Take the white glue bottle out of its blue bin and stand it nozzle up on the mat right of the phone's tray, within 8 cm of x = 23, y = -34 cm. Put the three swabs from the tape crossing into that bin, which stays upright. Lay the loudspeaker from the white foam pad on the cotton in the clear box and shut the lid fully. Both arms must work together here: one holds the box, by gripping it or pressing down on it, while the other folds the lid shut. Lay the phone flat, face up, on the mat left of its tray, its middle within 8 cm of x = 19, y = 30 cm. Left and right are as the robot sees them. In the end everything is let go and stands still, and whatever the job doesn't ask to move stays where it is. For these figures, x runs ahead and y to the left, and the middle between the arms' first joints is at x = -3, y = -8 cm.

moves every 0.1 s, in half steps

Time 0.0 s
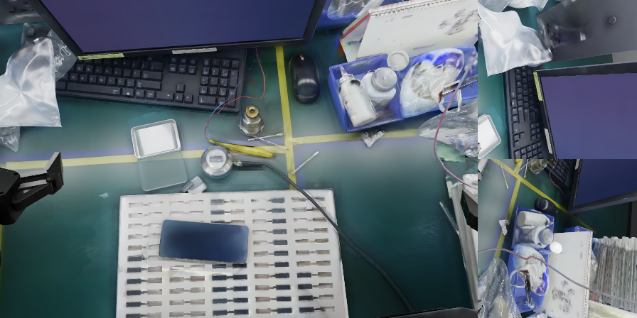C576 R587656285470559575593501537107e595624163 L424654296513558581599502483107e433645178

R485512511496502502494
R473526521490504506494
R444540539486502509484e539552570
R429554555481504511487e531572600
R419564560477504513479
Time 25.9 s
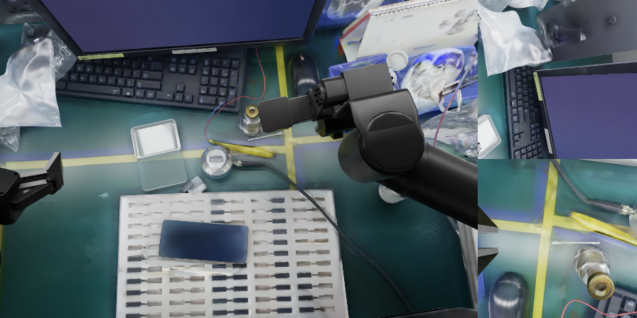C576 R533695316499599511479489597017e596638257 L424654296513558581599502483107e433645178

R378530496482502497506
R404554495484500497500
R456562496488502497500
R488554499492502500500e476498509
R506534500e496494508
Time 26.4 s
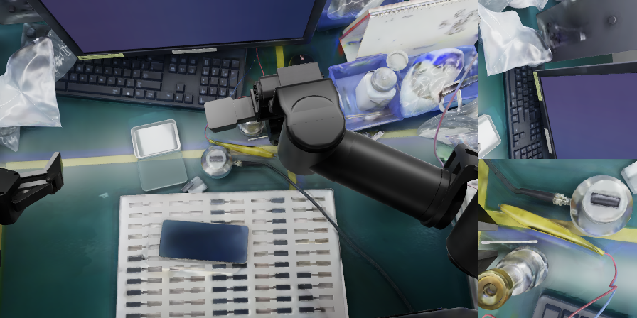C576 R516707315499600500480500598021e577640262 L424654296513558581599502483107e433645178

R506508504
R502498504
hold
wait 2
R502510502502498498491
R502520502500498498491
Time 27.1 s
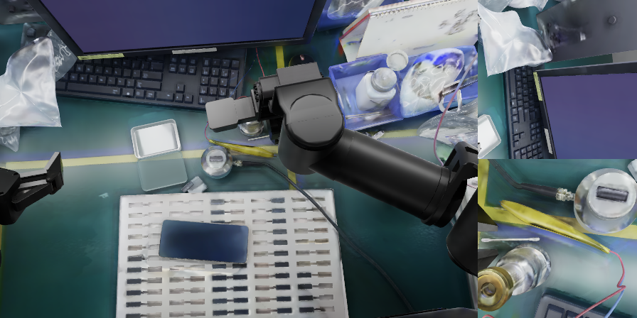C576 R517708316500600500480500598019e577639263 L424654296513558581599502483107e433645178

R500522500500498500492
R500520498
R500512496498500500487
R498504498498500500488
R498502498498500500495
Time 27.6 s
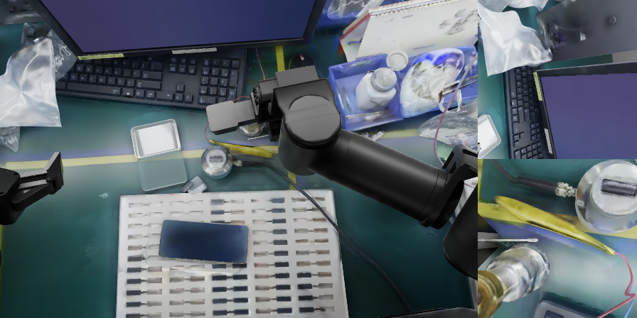C576 R517712316501600500479500598003e576640262 L424654296513558581599502483107e433645178

hold
hold
hold
R500482496
R500462496
R526440507508500500498e549478518
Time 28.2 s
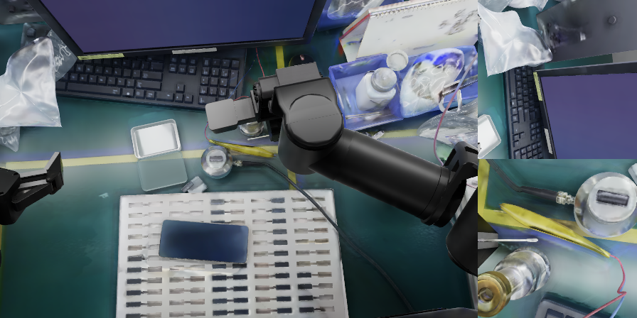C576 R518707315500600500479500598003e578639263 L424654296513558581599502483107e433645178

R551432514516500501498e575474514
R557446515516498501498
R544464506512498501498
R524484503
R508496500
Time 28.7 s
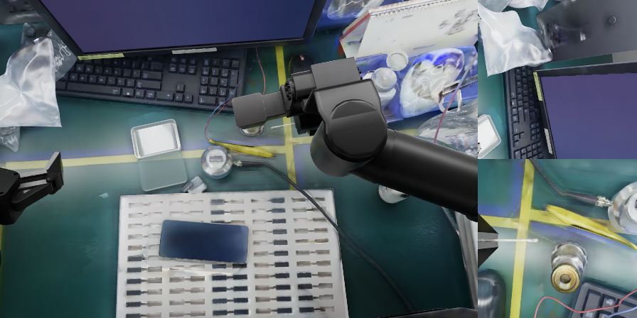C576 R528698318501600509479491597003e592635263 L424654296513558581599502483107e433645178

hold
hold
R524494503506500500498
R548492504510500500498
R590492506520500501498
R616488510526498501498
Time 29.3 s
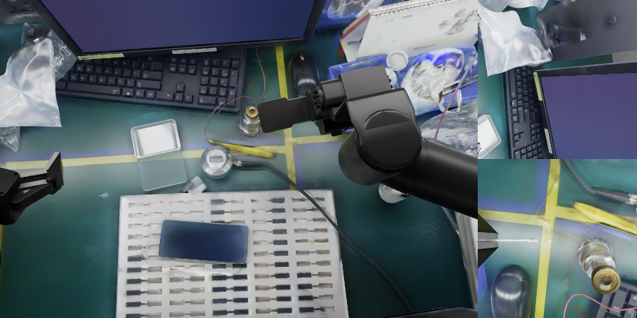C576 R540696319499598521478480596003e602634258 L424654296513558581599502483107e433645178

R636488507528500499498
R636486507530500499498
R606516507522500499498
R576542510514500499498
R536552508
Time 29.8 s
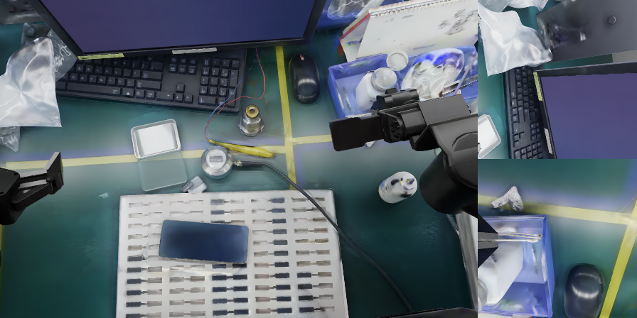C576 R565699323499592540478461589003e622627244 L424654296513558581599502483107e433645178

R516548507
R498528504498500500514
R498512500498500500508
R498502500500500500505
hold
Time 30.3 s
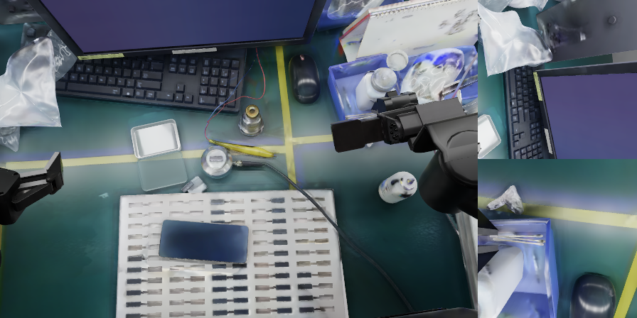C576 R566703324500592540478461589011e621629244 L424654296513558581599502483107e432645178

hold
hold
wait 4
R502482494 L518516493496508502500
R502462490 L535532486492518504500
R505438486 L563562473486532507495
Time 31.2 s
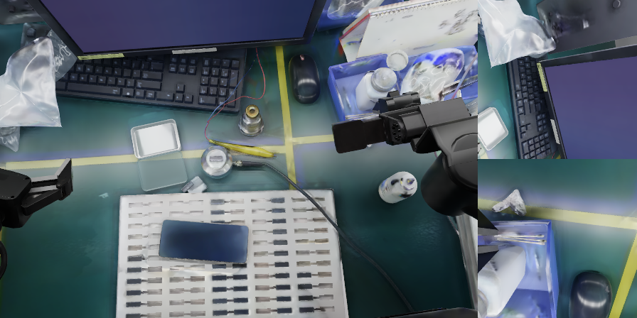C576 R566700322500592540478461589011e622628243 L427657295517559579597503478107e431643176

R507422484 L582582466479540511495
R505426488 L596596457475546511492
R504440490 L600598457477550511495
R502468496 L600598455475550513493
R502488500 L600596453475552513500
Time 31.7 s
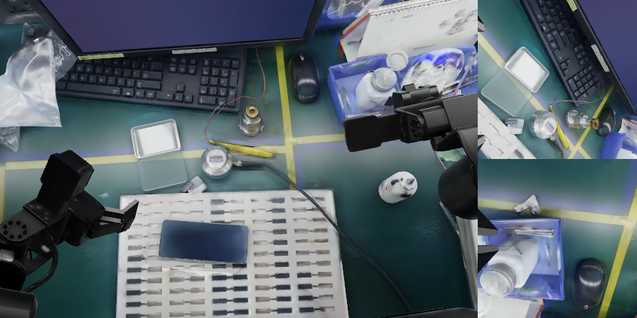C576 R567686319500592540478461589011e627622243 L452681285538576552578505437096e414633178

L598584451477558517495
L597576449479562523500
L589560448483564527500
L581546448485564527500
L575536448487566529500
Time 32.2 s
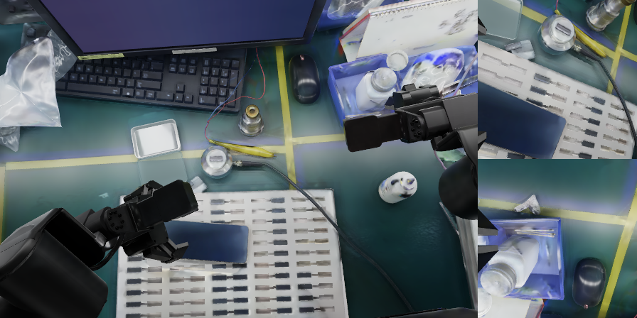C576 R567686319500592540478461589011e627622243 L474697271538591516532503405093e403630203

L571530449490566532500
L558522461493554526500
L550516468493542518500
L525510485498522510500
L508504496500508504500
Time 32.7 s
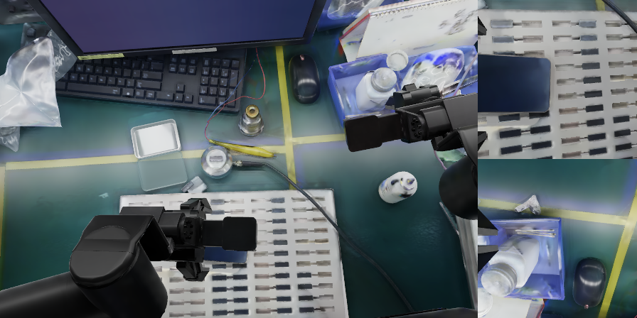C576 R567686319500592540478461589011e627622243 L485702263524597499496500400093e406632223

hold
hold
hold
hold
L502512500500502500492
L506524498500504500492
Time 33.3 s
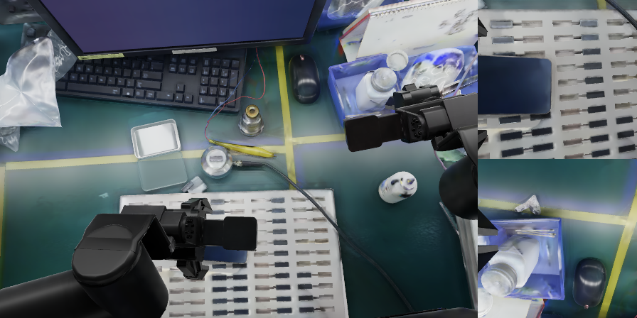C576 R567686319500592540478461589011e627622243 L485703263524597499495500400089e407632224

L504528496500504500493
L502526496
L500516496498502500470
L502506496498500500470
L502502498500500500479
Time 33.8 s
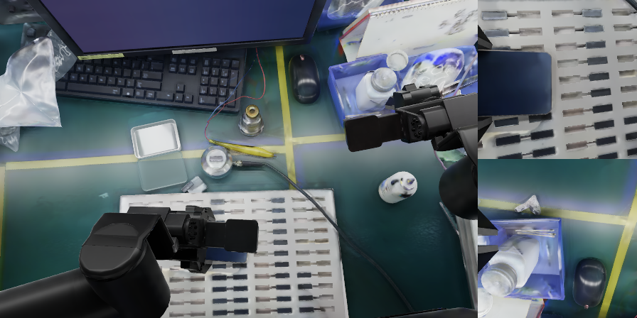C576 R567686319500592540478461589011e627622243 L486707263524597498494500400069e407633224

L502500500500500498486
L502500500500500498486
L502500500500500500486
hold
hold
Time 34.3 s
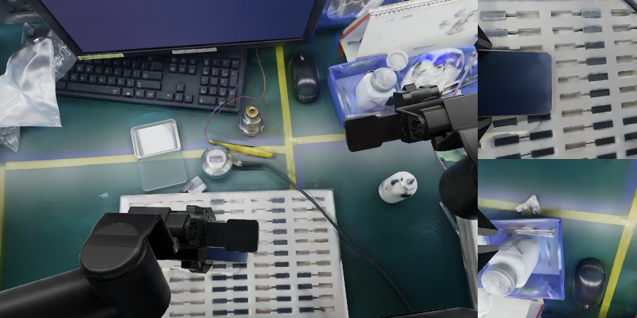C576 R567686319500592540478461589011e627622243 L486707263524597498494500400070e407633223

hold
hold
L498478500
L498454500
L450450502
L404460499
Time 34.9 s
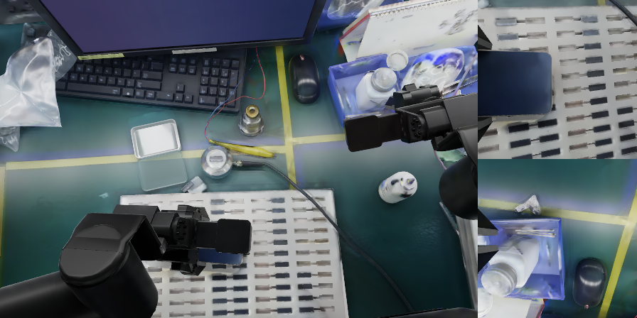C576 R567686319500592540478461589011e627622243 L480700262525597497493499400070e402627222

L364480497
L358492497
L348498495
L346498497
L346498495
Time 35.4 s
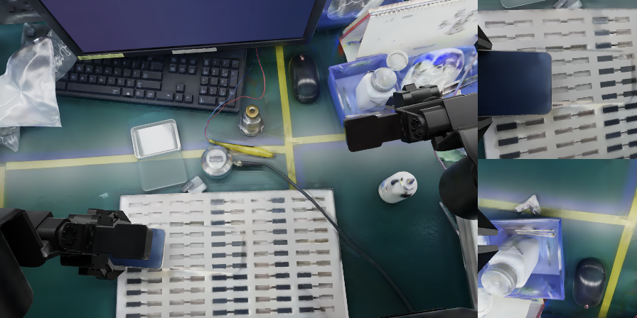C576 R567686319500592540478461589011e627622243 L445698260526597498493500400070e386599209

L344500495
L358518493
L370536494
L426558494
L468572496
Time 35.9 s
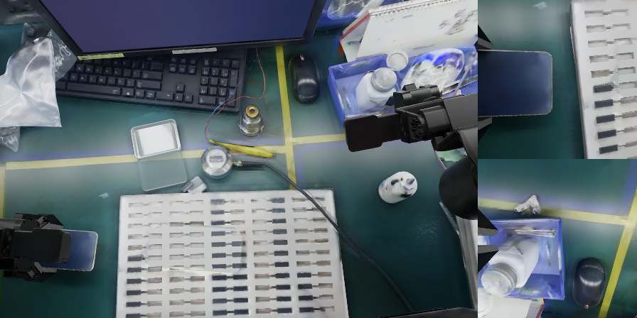C576 R567686319500592540478461589011e627622243 L417706260523597499494500400070e383588207

L504554496
L500534496
L498514500500500500515
L502504500500500500515
L500500500500502500513
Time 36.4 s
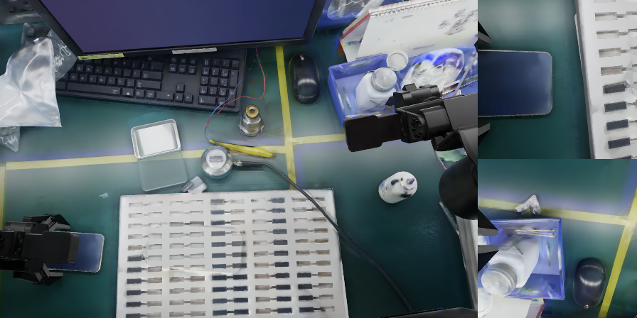C576 R567686319500592540478461589011e627622243 L418713259524597498494500400081e384595207

hold
hold
hold
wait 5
L500476500
L500454500
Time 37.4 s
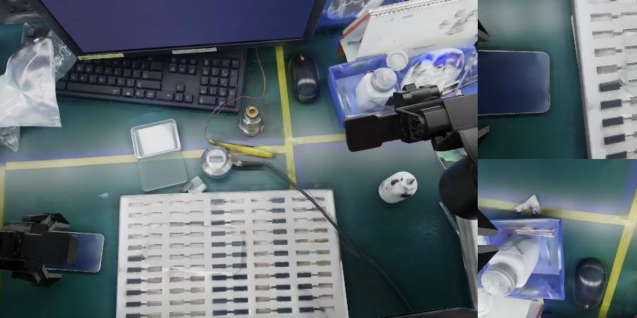C576 R567686319500592540478461589011e627622243 L418710259524597498493500400084e384594207

L523432515504518506495
L553422529506538510495
L588442548508558510487
L599472561509568514490
L615488564511570513485
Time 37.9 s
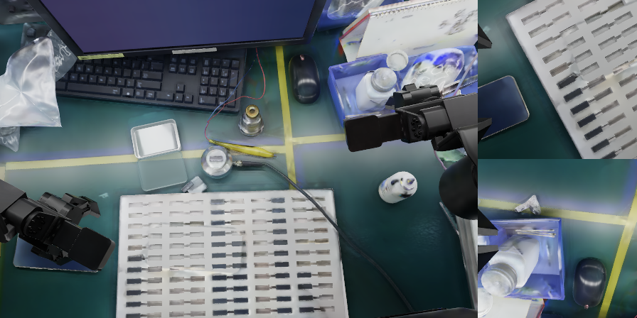C576 R567686319500592540478461589011e627622243 L434698267510599494450499413070e387601210

L613486565511570513490
L611488565514570511485
L611488565518570507489
L607488563520570505485
L607488563518572505490
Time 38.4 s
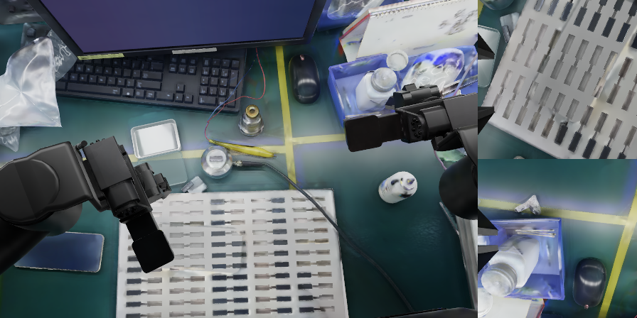C576 R567686319500592540478461589011e627622243 L461696282500600505408501462049e400624225

L591512554516566507488
L580532548516558507492
L543546524508536502495
L514548509504516500500
L496532500
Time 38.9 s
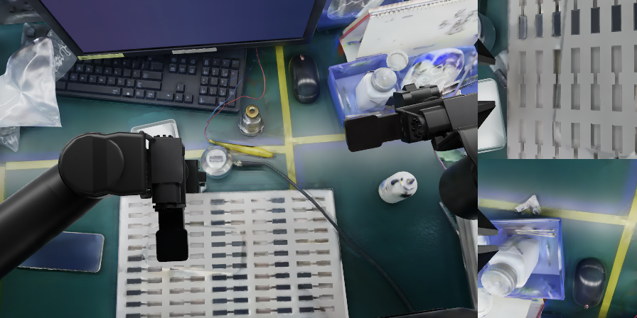C576 R567686319500592540478461589011e627622243 L473704290499599514400500496039e411631237

L502510494
hold
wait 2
L504502500498492500492
L510502500498484500492
L508508500498488498494
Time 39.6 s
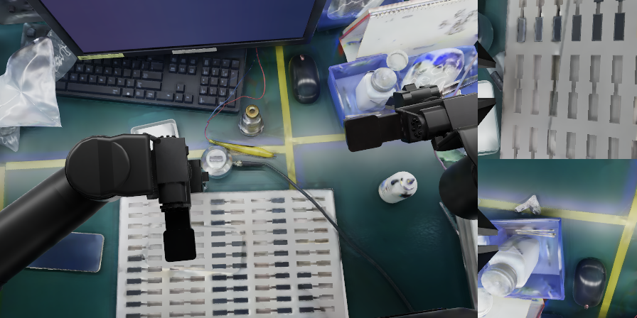C576 R567686319500592540478461589011e627622243 L475705290498599513401500490032e412632236

L504510498
L500510502
L502510502
L500512500
L500512496
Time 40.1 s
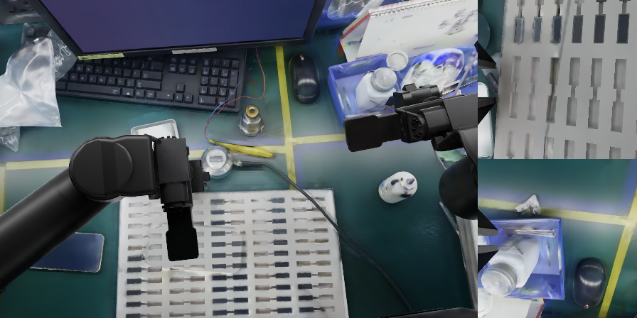C576 R567686319500592540478461589011e627622243 L475708290499599513401501489031e413633236

L500512496
L502510498
L500510500
L500510500
L500510498
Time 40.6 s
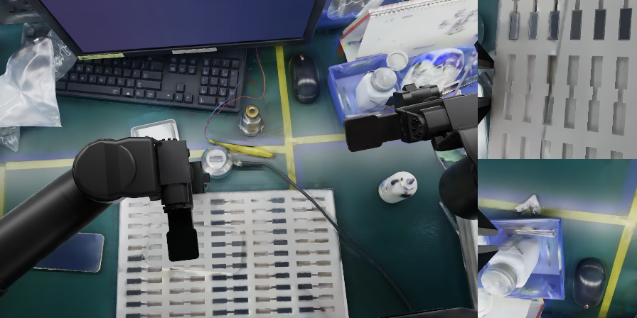C576 R567686319500592540478461589011e627622243 L475710290499599513401500489031e413633236

L502510498
L500500500
hold
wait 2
L500500500500500500469
L500498500500500500469
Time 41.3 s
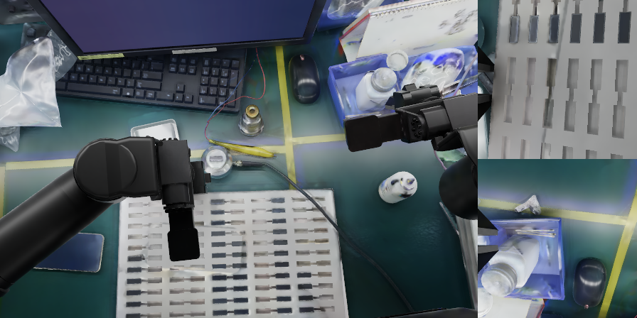C576 R567686319500592540478461589011e627622243 L475710290500599513401501489024e413633236

L496500500500500502477
L496500500500500502477
L496500500500500500477
hold
hold
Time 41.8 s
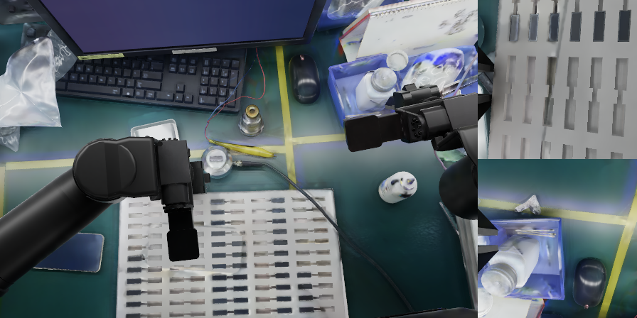C576 R567686319500592540478461589011e627622243 L475710290499599513401501489024e413633236

hold
L498482500
L500464500
L493446522502498498490
L482438539502496498490
L461458568502492500490
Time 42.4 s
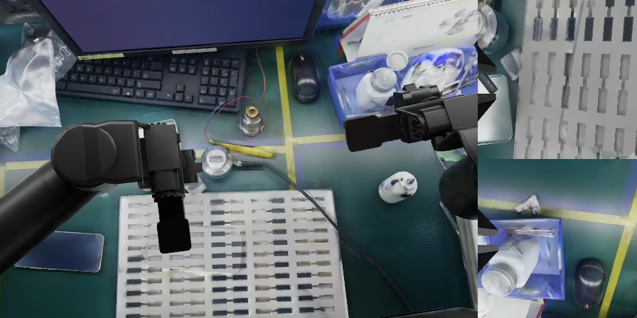C576 R567686319500592540478461589011e627622243 L471700294498599512401500487024e411630238

L450484586502490500490
L446496591502488500490
L448494590502488498490
L467504564502492498490
L482512541
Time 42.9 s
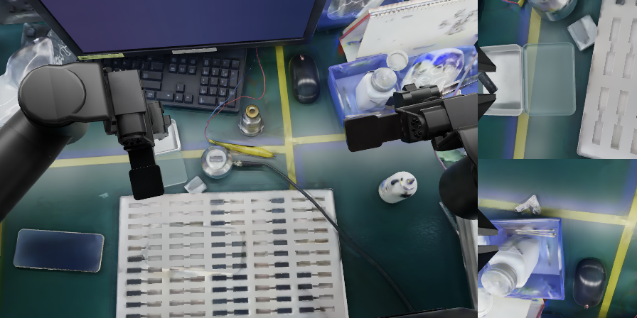C576 R567686319500592540478461589011e627622243 L458701313496599513402499479024e413626246

L499512516
L504502506
L508498502
L510498502
L510498502
L508498502
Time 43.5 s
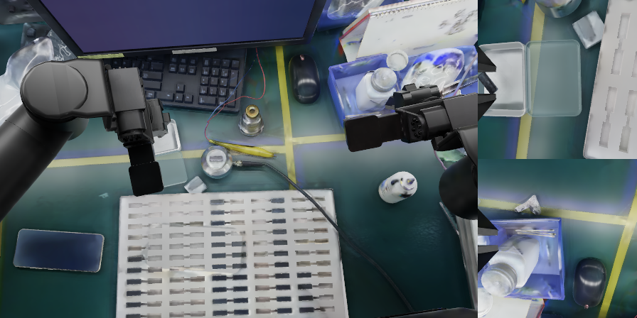C576 R567686319500592540478461589011e627622243 L458702314497599513402499479024e414626247

L504498502
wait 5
L502514500500498500490
L502530500
L500534496
L498530494498498500490
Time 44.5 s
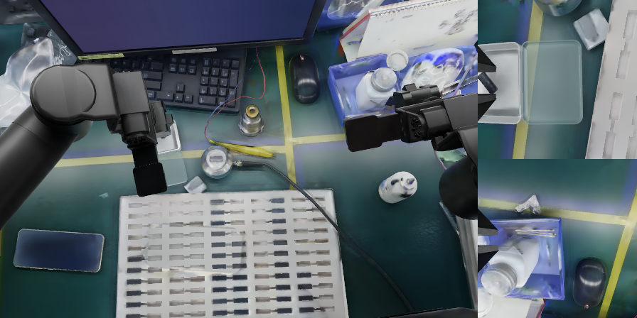C576 R567686319500592540478461589011e627622243 L459706314497599513402500478024e415627247

L498516496498498500514
L498508496498498500512
L498504498500498500510
hold
hold
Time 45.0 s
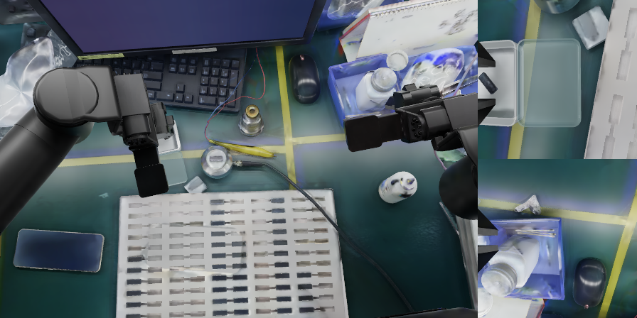C576 R567686319500592540478461589011e627622243 L458708314497599513403500477034e415627247

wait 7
R474498501502492502500 L500480500
R446496503504482506500 L500460500
R404494503508468510509 L498452492503502482509
R382494504509462512509 L497454482506504462509
R368494504509456512513 L487472471504502454515
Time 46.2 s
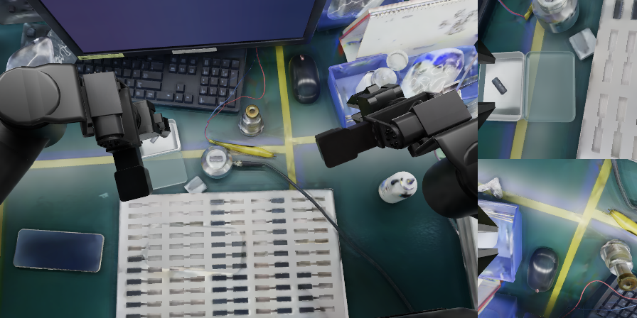C576 R550685320486589543463455581017e624625245 L459699312511598515403514479042e409625243

R365492508511456513509 L490486465504502450511
R363490507511456515513 L488492463504504450516
R363492507511454515509 L484494463504504452512
R363492507511456513512e438526537 L484496465504502450517
R363492507511456513508e432526541 L486496465504502450512
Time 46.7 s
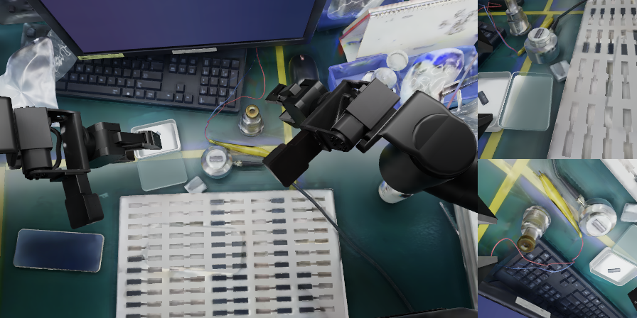C576 R516683321458582540440442556035e612630254 L458695304556580519421559485064e399620231

R363490507509456514512 L486506467502502450515
R367490510509456512509 L487514469502502450510
R365496510511456513512 L493530482502500464506
R365502510511456513508 L500542492499500478500
R381528512510464510507 L504528498498500490500
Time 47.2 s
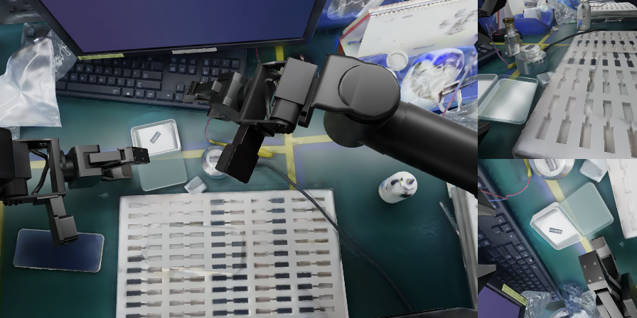C576 R478683322433570523432429520052e589631268 L456701298582554519448584488079e401623230

R397550515508470506500 L502508502
R425564512504480502500 L502498504
R447558513504486502500
R463552510504490500500
R470546509502492500500
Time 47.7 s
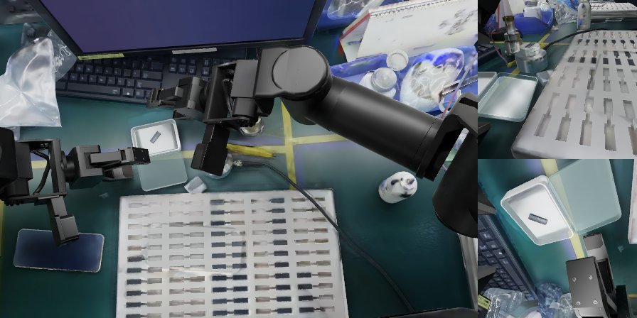C576 R461696324427567515433426507054e569628275 L456701298582553519448585488079e401624230

R480524503
R496508502
hold
hold
R494506500 L504508500
R490514498 L508516500
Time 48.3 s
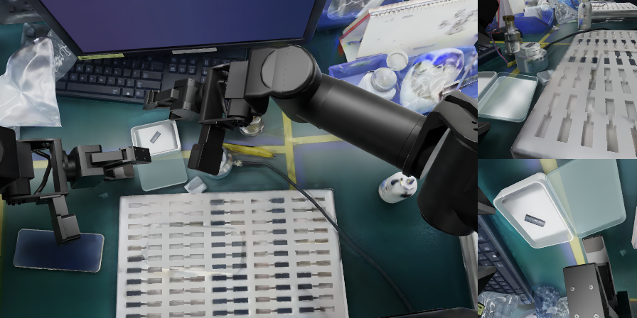C576 R460699325427567514433426506054e564628275 L456702299582553519448585488079e402624231

R490514496 L508516500
R494512498 L504512500500498500500
R498510498 L502506502
R498510498 L500504498
R500508498
